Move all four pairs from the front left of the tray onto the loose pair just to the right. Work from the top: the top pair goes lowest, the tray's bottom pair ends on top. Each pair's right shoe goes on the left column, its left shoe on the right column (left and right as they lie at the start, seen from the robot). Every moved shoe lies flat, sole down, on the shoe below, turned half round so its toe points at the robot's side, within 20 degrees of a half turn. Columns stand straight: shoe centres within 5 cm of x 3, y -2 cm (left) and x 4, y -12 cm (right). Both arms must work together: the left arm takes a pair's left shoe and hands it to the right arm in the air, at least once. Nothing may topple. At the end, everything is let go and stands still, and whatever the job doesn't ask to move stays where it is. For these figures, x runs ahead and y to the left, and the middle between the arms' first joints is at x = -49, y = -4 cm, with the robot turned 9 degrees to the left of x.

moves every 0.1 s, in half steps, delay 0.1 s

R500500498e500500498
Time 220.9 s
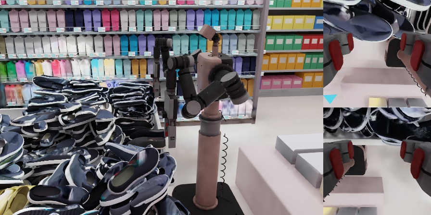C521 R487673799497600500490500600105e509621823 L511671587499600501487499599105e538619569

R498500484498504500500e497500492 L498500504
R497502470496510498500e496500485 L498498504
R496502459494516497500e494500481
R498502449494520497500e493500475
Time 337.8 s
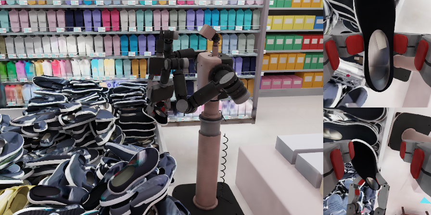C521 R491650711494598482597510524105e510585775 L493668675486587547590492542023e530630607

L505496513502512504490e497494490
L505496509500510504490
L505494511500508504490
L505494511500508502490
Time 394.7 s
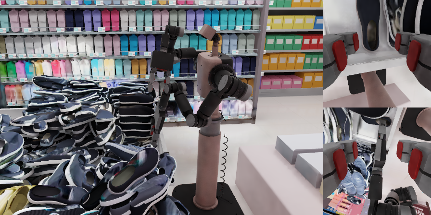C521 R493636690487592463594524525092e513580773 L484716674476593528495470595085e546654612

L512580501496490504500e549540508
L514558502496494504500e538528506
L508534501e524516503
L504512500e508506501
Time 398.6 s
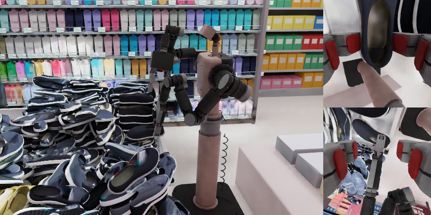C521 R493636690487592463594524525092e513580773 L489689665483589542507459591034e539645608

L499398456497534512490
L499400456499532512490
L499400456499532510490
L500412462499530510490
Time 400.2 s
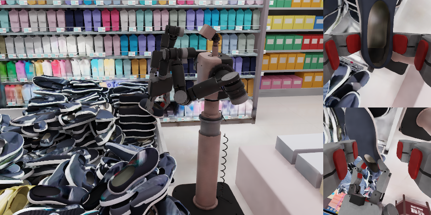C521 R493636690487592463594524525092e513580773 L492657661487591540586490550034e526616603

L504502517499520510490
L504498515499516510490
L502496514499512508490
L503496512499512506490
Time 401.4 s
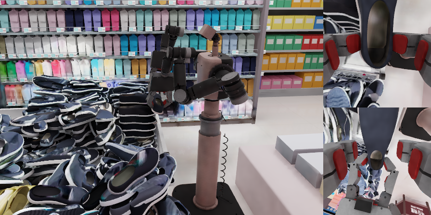C521 R493636690487592463594524525092e513580773 L494653670484589544598507521034e526615606

hold
R496510496500502498500 L502494504
R495520491500502496500 L503488506
R497524490501502494500 L501484506
R497522490501504494500 L501484506
R497522492e497498506 L503484506
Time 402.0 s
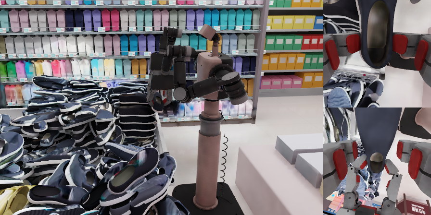C521 R492640688490593464595520523092e513581772 L494650672484589544598507521034e526613607

R495524491e495500508 L503484506
R494516497500500500460 L502490504
R500506498500500498460
R500502500500500500460
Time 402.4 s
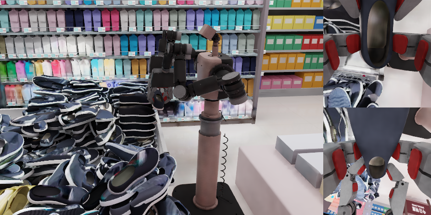C521 R492644687490593464595519523052e512582772 L495647674484588544598507521033e526611608

R500500500500500500460
R500502500500500500467
R500502498500500500469
R500502498500500500469
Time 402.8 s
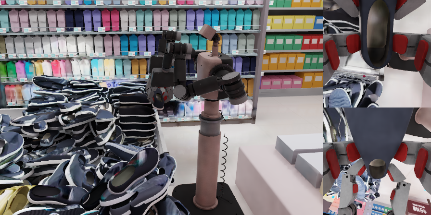C521 R492644686490593464596519522039e512582772 L495647674484588545598507521033e526611608

R500502498500500500469
L500498498500500502540
L500494496500500500540
L500492496500500500540
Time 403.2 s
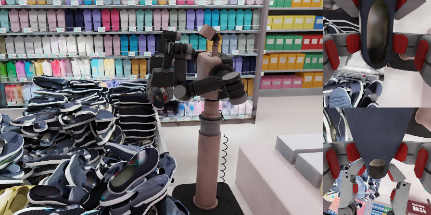C521 R492644686490593464596519522039e512582772 L495647673484588544598507521064e526610608

L500492498500500500531
L502492498500500500523
L502492496500500500506
R496508504 L505486494
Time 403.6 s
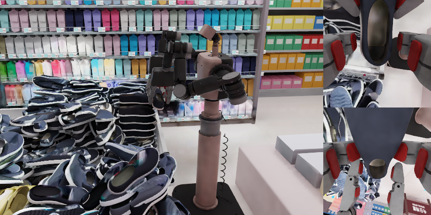C521 R492644686490593464596519522039e512582772 L495646673484588544598507521095e526609608

R493516507 L507478493
R493518507 L507476491
R493518507 L507476491
R485510506498508498490 L506486485
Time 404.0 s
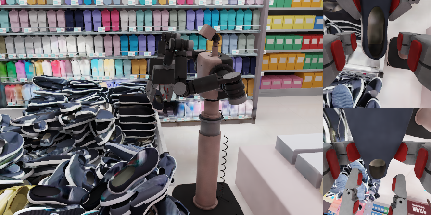C521 R491648688490593464596519523039e511585774 L497641671484588544598507520095e525606608

R477502507498518496490 L504498478498498500500
R475500507498526496490 L505504476
R475500507497532494490 L505504476496500502500
R475500507497532494490 L503504476496500502490
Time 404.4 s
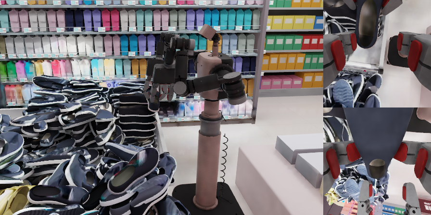C521 R486648689488593464599516507039e510585774 L498641666484589543597508521095e525605606

R473500507497532494490 L500506478496500500490
R475500507497534494490 L498512478
R475500507494534495490 L496514479496500500500
R475500507494532495490e496516498 L496514481
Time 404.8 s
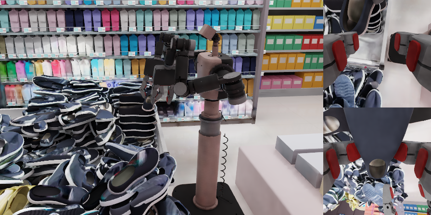C521 R480648691482592466597510477039e510586775 L498643661484590540598509520084e525606604

R475500509494532495490e499514494 L496514479496500502500
R477500506494534495490 L494516479
R475500507494534495490 L494516481496500500500
R475500507494532497490 L496516481
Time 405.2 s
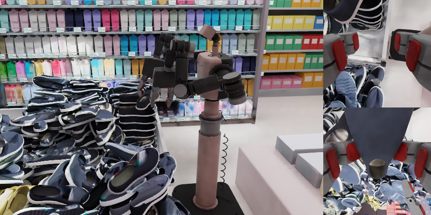C521 R474648692477591467589506455039e509588775 L497646657483591537598509520084e526608602

R475500507494532497490 L494514481496500500500
R477502509492532497490 L494514481
R479502510492530497490 L496512481496500500500
R487500507496520498490e501514492 L497508488
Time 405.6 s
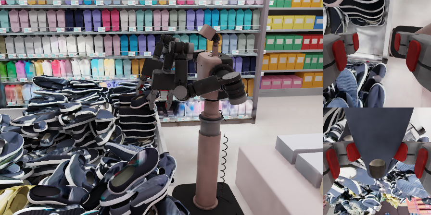C521 R469648693471590468575501434039e509589774 L496649653484592535598510520084e526609601

R489500507496518500490e501516488 L499506492
R487502509494524499490 L497508492498500502500
R489502509496520500490 L497508492
R489502507496524500490 L499506492496500500500
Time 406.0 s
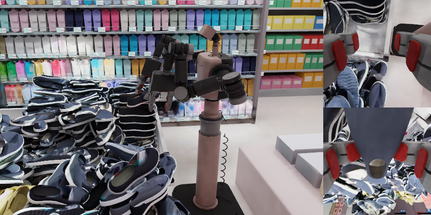C521 R466648696466589471561497421039e509591773 L495651651483593533598511520084e526610600

R489502507494530499490 L499506492
R494500503496518500490 L498504496
R496500504496520500490 L498502498498500500500
R493500505494530501490 L498502496496500500500
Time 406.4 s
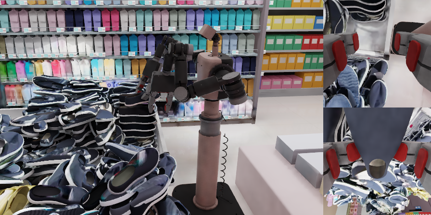C521 R464649697461589474544494411039e510592771 L495652649484594531598511519084e526610599

R494502503492532501490e509514477 L498502496496500502500
R496502502492534501490e511514471 L500502496496500502500
R500502500494534501490 L500504496
R498500500494532503490 L498504498496500500500
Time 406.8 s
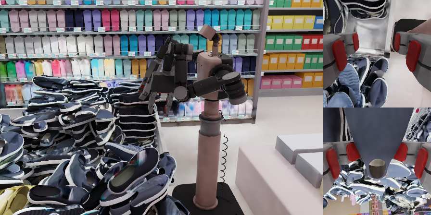C521 R463649698455587480523489403039e511594768 L495653648484594529598511519084e526610600

R496500502496518502490 L498504496
R498500502 L498502496496500500500
R496500504 L498502496496500502500
R496500504 L498502498496500502500
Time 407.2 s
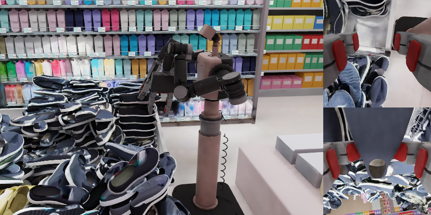C521 R462649699452586483512487401039e513594765 L495653647483595526598512519084e526609600

R496500502 L498504498
R496502504 L500502496496500500500
hold
R498500502 L498502498
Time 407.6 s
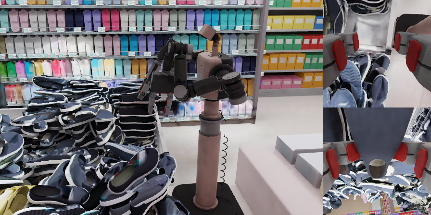C521 R461649700452586484511488401039e513594765 L495654647483596523598513518084e525609601

R496500502 L498502498498498500500
L500502498
R498500502 L500502498496500500500
R498500504 L498502498
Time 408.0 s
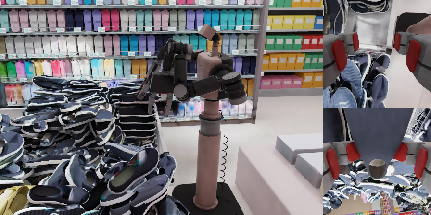C521 R461649700452586484512488401039e512594766 L494654646483596522597513518084e525609601

hold
R496500502 L500502498
R496500502 L500502496
R498500502
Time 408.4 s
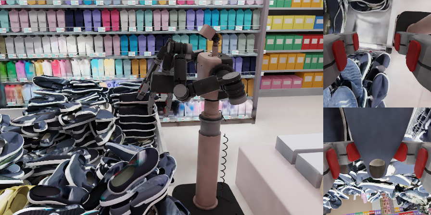C521 R460649700452586484512488401039e512594766 L494654646483596520597513519084e525608602

R498500502 L498502498
R496500504 L498504498
R496500502
hold
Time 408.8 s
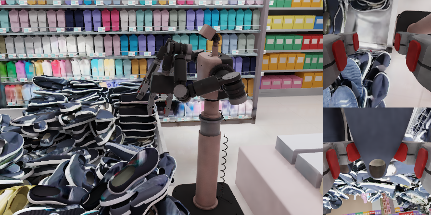C521 R459649701452586484512488401039e512594766 L494655645483597520597513519084e525609601

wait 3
R494508501504500502490
R486518502506500505490
R484522502508502505490
R486522502508502503490
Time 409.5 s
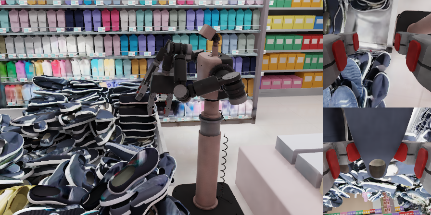C521 R456652702450586488511492401039e512595766 L494655645483597520597513519084e525609601

R488522503506500503490
R486522502506500503490
R490522503e506526487
R494522503e503534490
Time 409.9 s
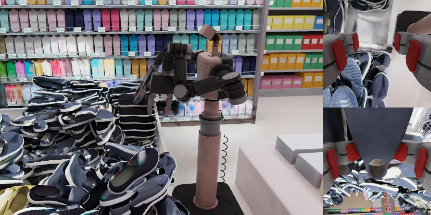C521 R453657702448585491511496401039e513597764 L494655645483597520597513519084e525609601

R500514498500500500540
R502502500500500500540
R502496500500500500540
R502496500500502500516
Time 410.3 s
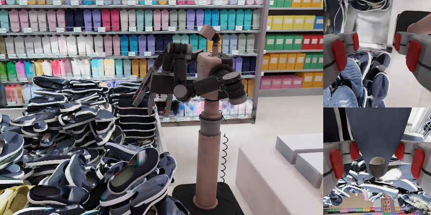C521 R453658702448585490511496401072e513601763 L494655645483597520597513519084e525609601

R502496500500500500514
hold
R506480501498494500500e497506506
R510464499494488499500e492502515
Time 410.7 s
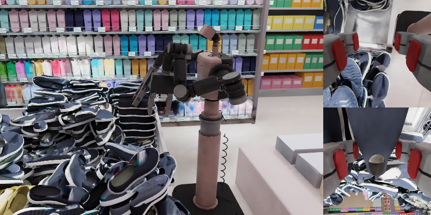C521 R454657702448585490512495401086e513600763 L494655645483597520597513519084e525609601

R516450500492480499500
R517438506492476499500
R526444523496474500500
R534452538498472500500
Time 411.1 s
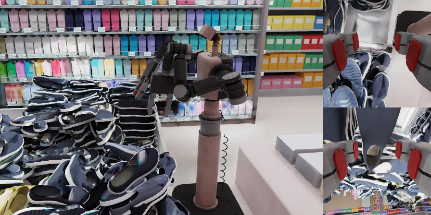C521 R459644704452585476530491405086e510599770 L494655645483597520597513519084e525609601

R530460536498476500500
R527466531500480500500
R514482516500488500500e491486527
R502496502e496490516
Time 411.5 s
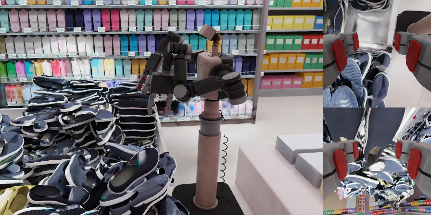C521 R464638710456585470544490411086e507598777 L494655645483597520597513519084e525609601

hold
hold
hold
hold
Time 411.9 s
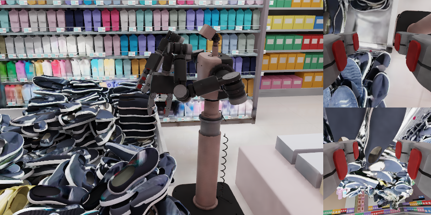C521 R464638710456585469544491411086e506597779 L494655645483597520597513519084e525609601

hold
hold
hold
hold
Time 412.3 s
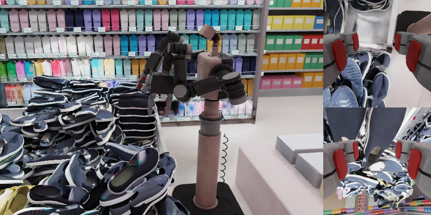C521 R464638710456585469544490411086e506597779 L494655645483597520597513519084e525609601

hold
hold
hold
hold
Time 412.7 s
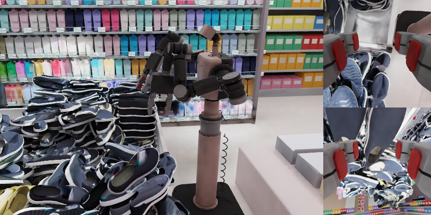C521 R464638710456585469544491411086e506597779 L494655645483597520597513519084e525609601

hold
hold
hold
hold
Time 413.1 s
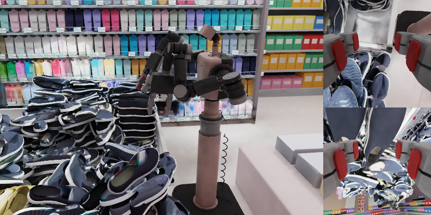C521 R464638710456585469544491411086e506597779 L494655645483597520597513519084e525609601

done
